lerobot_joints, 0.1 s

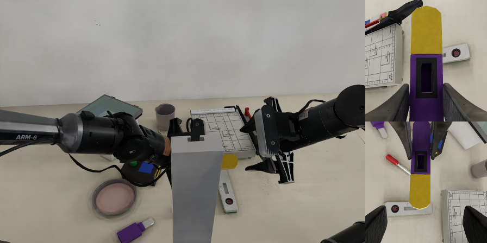R joints 20 45 -39 27 51 -89, 178 -152 204, 43 53 -73, 87 -3 49, 75. L joints -63 86 -51 11 15 30, 207 -47 140, 38 -58 -72, -88 2 -47, 31. Camera -227 20 603, 78 -7 -62, -9 -100 0
{"right_j1.pos": 20.0, "right_j2.pos": 45.5, "right_j3.pos": -39.2, "right_j4.pos": 27.3, "right_j5.pos": 51.2, "right_j6.pos": -88.8, "right_grip.pos": 75, "left_j1.pos": -62.6, "left_j2.pos": 86.0, "left_j3.pos": -50.8, "left_j4.pos": 11.3, "left_j5.pos": 15.2, "left_j6.pos": 30.3, "left_grip.pos": 31}

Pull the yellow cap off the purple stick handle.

{"right_j1.pos": 20.0, "right_j2.pos": 45.5, "right_j3.pos": -39.2, "right_j4.pos": 27.3, "right_j5.pos": 51.2, "right_j6.pos": -88.8, "right_grip.pos": 75, "left_j1.pos": -62.6, "left_j2.pos": 85.0, "left_j3.pos": -50.8, "left_j4.pos": 10.5, "left_j5.pos": 14.2, "left_j6.pos": 30.7, "left_grip.pos": 0}
